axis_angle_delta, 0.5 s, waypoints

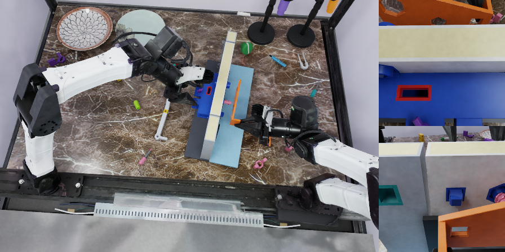R 193 -170 134, 16 95 -27, 99 -16 0, 5. L 268 -32 165, -10 -69 -71, -99 15 0, 59. Camera -156 -26 926, 39 1 -92, 6 -100 2

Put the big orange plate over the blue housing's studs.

right position: 0.2 0.2 0.0; rotation: 0.78 0.22 -0.58 0.3; gripper: 0.0
left position: 0.0 0.0 0.0; gripper: 4.7
